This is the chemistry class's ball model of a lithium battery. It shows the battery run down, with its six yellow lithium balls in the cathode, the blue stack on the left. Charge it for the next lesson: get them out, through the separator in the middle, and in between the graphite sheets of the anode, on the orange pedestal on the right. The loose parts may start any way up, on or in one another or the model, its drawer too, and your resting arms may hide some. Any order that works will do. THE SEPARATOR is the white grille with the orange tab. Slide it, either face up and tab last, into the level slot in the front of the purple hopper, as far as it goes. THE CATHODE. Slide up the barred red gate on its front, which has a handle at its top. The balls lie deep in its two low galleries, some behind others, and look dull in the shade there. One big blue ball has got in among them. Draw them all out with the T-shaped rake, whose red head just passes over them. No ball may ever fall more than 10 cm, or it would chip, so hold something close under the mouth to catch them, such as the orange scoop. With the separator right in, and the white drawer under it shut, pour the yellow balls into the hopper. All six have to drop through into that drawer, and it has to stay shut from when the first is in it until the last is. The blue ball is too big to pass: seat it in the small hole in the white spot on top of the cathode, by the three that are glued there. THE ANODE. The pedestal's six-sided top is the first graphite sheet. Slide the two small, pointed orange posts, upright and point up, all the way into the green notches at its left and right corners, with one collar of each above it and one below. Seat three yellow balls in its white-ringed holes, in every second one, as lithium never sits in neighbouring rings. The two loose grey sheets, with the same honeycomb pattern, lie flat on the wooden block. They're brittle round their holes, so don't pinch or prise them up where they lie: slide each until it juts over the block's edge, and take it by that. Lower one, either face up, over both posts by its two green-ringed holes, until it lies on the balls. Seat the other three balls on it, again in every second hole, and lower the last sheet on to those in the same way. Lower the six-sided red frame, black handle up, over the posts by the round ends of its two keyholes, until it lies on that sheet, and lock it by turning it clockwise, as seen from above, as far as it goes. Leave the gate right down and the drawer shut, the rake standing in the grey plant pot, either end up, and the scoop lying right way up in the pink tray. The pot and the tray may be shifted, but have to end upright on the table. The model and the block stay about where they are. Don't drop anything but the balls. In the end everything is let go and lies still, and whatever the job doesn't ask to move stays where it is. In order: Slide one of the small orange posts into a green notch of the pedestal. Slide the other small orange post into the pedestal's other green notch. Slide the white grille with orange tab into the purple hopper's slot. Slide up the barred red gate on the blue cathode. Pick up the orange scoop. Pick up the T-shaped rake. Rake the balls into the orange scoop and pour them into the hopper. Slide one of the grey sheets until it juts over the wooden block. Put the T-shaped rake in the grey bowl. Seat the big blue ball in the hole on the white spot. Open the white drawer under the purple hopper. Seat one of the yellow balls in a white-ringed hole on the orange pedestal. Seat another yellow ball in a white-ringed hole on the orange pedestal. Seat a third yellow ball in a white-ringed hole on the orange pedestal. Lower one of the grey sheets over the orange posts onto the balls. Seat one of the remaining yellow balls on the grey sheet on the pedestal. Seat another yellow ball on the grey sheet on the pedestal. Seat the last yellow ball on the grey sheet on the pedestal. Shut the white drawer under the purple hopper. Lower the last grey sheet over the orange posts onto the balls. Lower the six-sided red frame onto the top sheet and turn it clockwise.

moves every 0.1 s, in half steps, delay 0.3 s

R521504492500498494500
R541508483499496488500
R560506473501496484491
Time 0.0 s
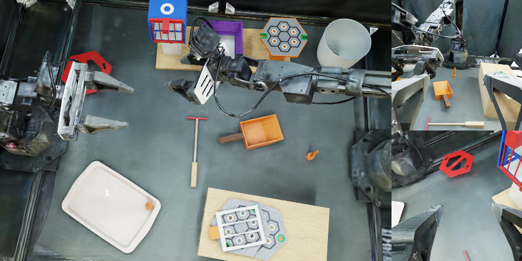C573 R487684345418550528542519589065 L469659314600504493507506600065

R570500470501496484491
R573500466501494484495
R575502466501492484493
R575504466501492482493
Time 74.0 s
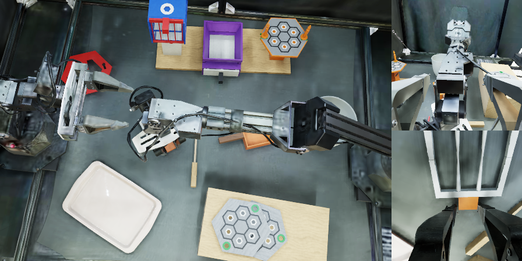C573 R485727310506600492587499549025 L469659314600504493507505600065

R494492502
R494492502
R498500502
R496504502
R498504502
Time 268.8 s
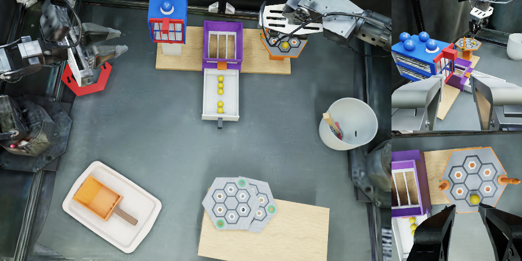C573 R554691373503595530600500492028 L463661351587527541458499591029

R446524472492498499500
R444522473492498499500
R435524471492500501500
R425528466490500501500
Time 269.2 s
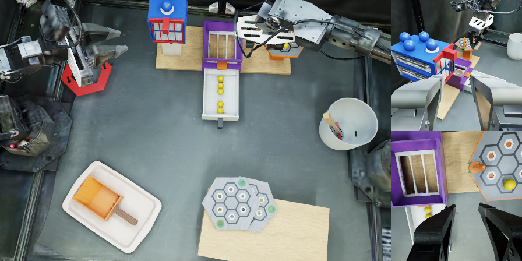C573 R541696368502597525600499493028 L463661351587527541458499591029

R443522471494500500500
R450524474494500500500
R452524476
R452524476494500500500
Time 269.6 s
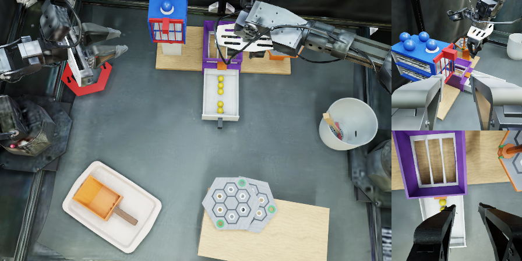C573 R530700364502598521600499493028 L463661351587527541458499591029

R458522477
R468514481
R483518487
R491520491
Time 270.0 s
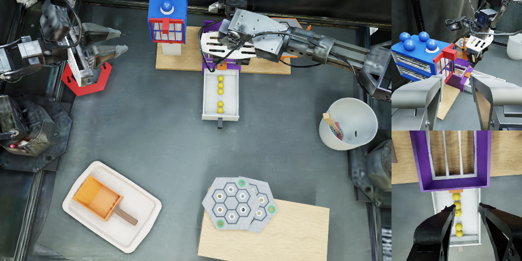C573 R522704360502598518600499493028 L463661351587527541458499591029

R496522494
R497522492
R499522492
R501524490
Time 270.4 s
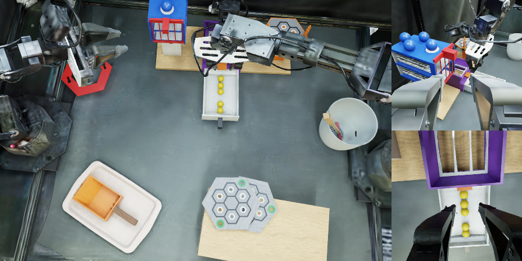C573 R519706360501598518600500493028 L463661351587527541458499591029

R505524492
R503520490
R505514490
R505510490
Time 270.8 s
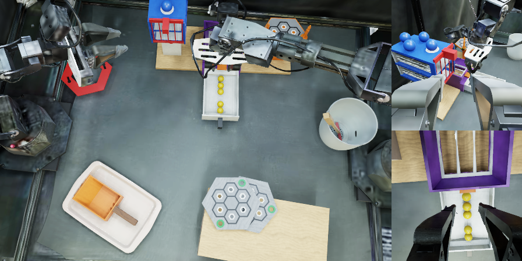C573 R519709360501598518600501492028 L463661351587527541458499591029

R505508490
R505506492
R503504492
R503504492
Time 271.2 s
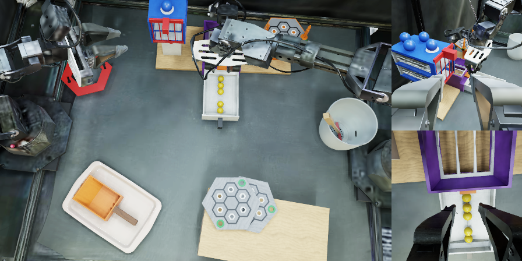C573 R519710360501598518600501492028 L463661351587527541458499591029

R502504496
hold
hold
hold
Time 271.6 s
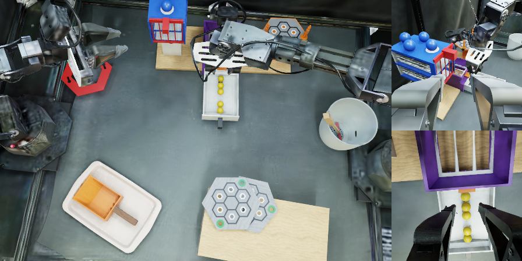C573 R519711359502598517600500493028 L463661351587527541458499591029

R499512484498502502506
R498524472498502502506
R498518474
R497516482
R495518492
R498522496
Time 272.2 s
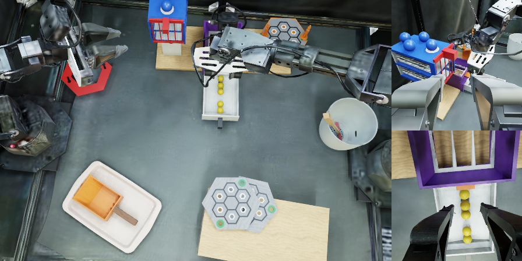C573 R519714356502599517600499492033 L463661351587527541458499591029

R500522496
R500522496
R500522498
R500518498
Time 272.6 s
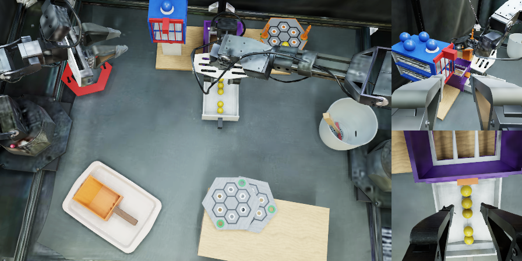C573 R519717355501599517600500492033 L463661351587527541458499591029

R500516500
R500518500
R502516500
R502510500
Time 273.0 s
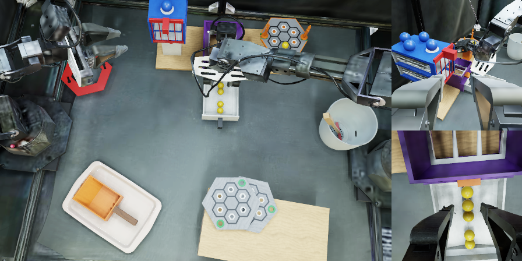C573 R519720354501599517600501492033 L463661351587527541458499591029

R502508500
R500504498
R500504500
R502504500
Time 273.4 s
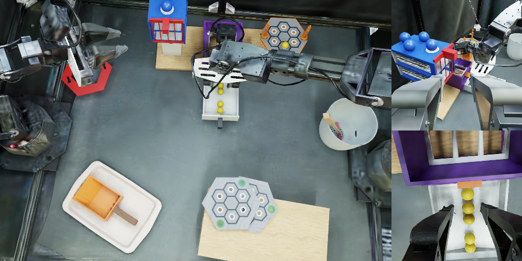C573 R519722354501599516600500492033 L463661351587527541458499591029

hold
R500502500500500500478
R500504502500500500478
R500502500500500500487
R500500502500500500495
R500500502500500500495
R500500500500500500495
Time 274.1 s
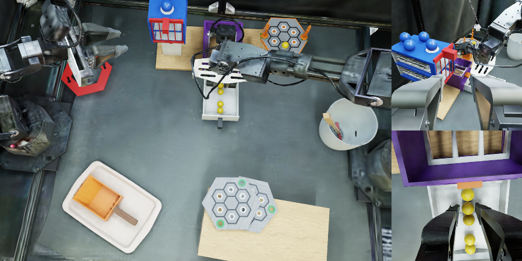C573 R519722354501599516600500492017 L463661351587527541458499591029

R502502500500500500504
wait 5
R500478500
R500456500
R500428500498502502500
R494400502500504506500
R497372510501514516500
R501358516500524522500
R512354527498534526500
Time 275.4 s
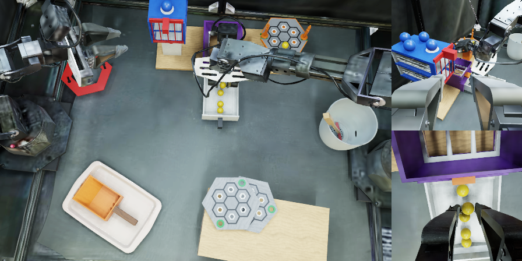C573 R520718353503599515600498491017 L463661351587527541458499591029

R523352536498538526500
R540376549496540520500
R551398558495542516500
R559432563493542511500
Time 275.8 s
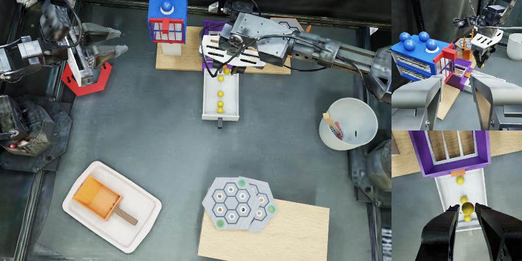C573 R522698355496599514597507477017 L463661351587527541458499591029

R561452563491540507500
R546466548492528505500
R546472548494526504500
R548476550494528504500
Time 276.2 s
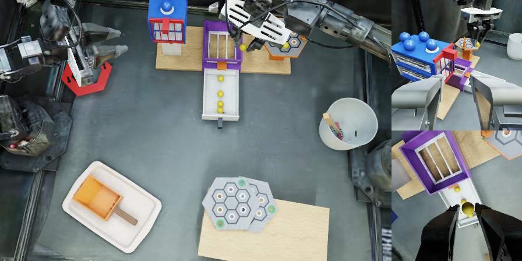C573 R532685365493599509586511450017 L463661351587527541458499591029

R544478545496526504500
R548486550498524502500
R551496554498522500500
R557504556496522498500
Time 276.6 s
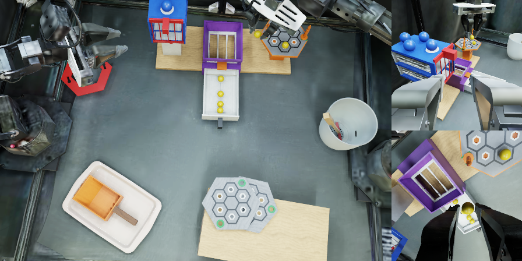C573 R540685372494600506578508438017 L463661351587527541458499591029

R542502543498516500500
R527518532496512498500
R516530523494508497500
R516536519494508497500
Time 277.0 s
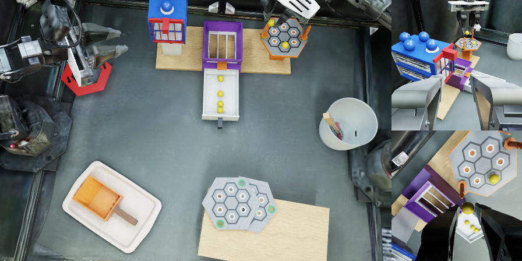C573 R549685380496600504570506429017 L463661351587527541458499591029

R516530521496508496500
R513520515496506496500
R509520509
R502518506
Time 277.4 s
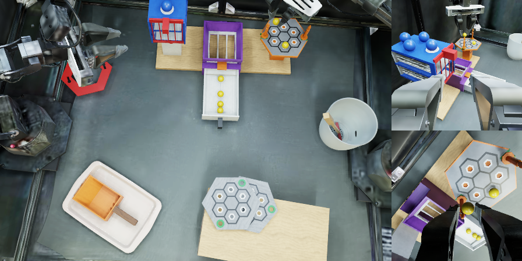C573 R552691383499600501567502426017 L463661351587527541458499591029

R504518506
R504518506
R506516503
R506518503
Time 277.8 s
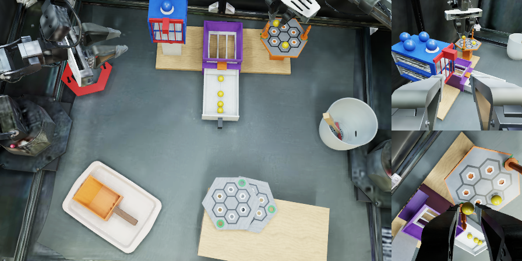C573 R553695385500600500566500425017 L463661351587527541458499591029

R504516504
R504510504
R504504502
R504500504
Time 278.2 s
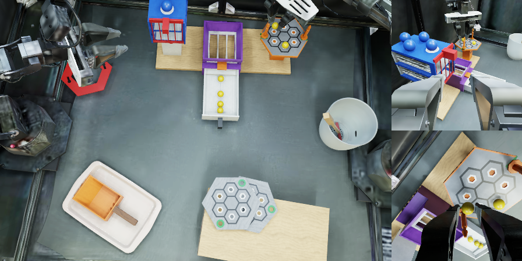C573 R553697385500600500566500425017 L463661351587527541458499591029

R504500504
R504500504
R504500504
R502498502
R502498502
hold
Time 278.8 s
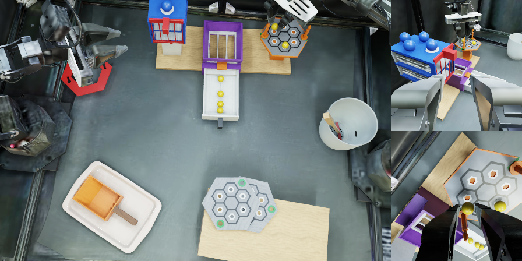C573 R553698385500600500566500425017 L463661351587527541458499591029

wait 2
R500504500
R500512500
R502512498
R502514498500502502500
R502518496
R502512498
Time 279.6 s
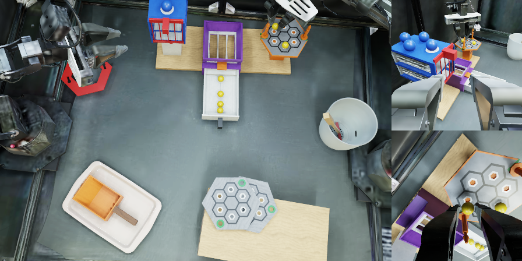C573 R554699385500600500565500424017 L463661351587527541458499591029

R502510496
R502506498
hold
hold
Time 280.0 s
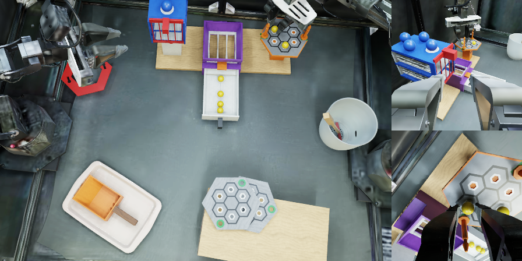C573 R554701385499600500565500424017 L463661351587527541458499591029

hold
hold
hold
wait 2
R500500500500500500514
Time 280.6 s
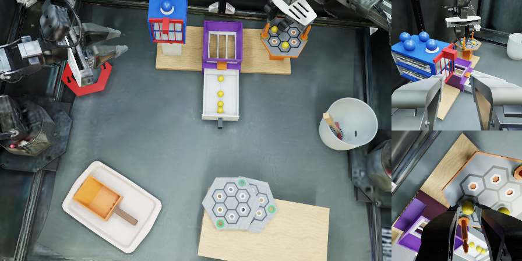C573 R554702385499600500565501424017 L463661351587527541458499591029

R500502498500500498511
R500498502500500500506
hold
hold
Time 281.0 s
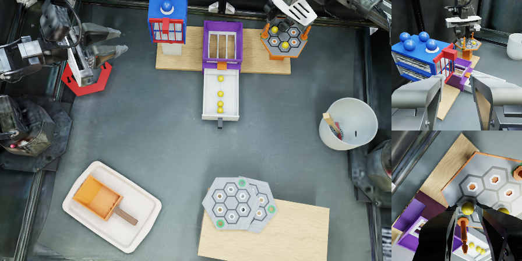C573 R554702385499600500565501424024 L463661351587527541458499591029

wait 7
R498496500
hold
hold
R502480500
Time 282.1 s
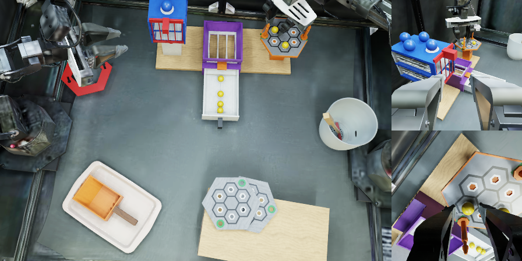C573 R554702385499600500564501424028 L463661351587527541458499591029

R500462500
R498436500
R496420498
R478408480509498507500
R465404463515498511500
R443402444519498516500
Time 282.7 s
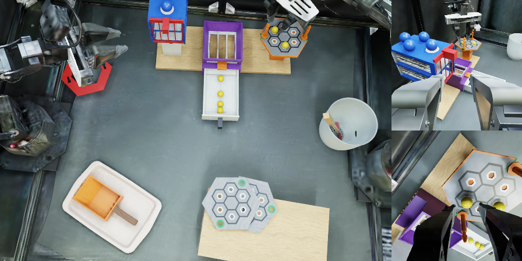C573 R554697385500600499565499424028 L463661351587527541458499591029

R430400436520496520500
R432420433516494519500
R437442437511494515500
R441458441509494513500
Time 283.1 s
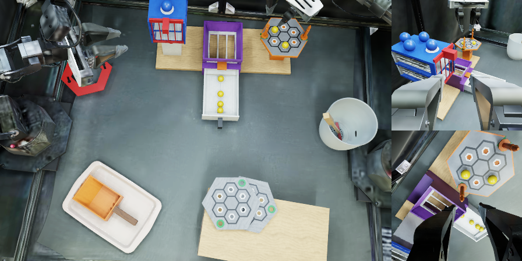C573 R546680378492599507565511424028 L463661351587527541458499591029

R445490444502496506500
R449520446498496500500
R452542450496498496500
R456564455491498491500
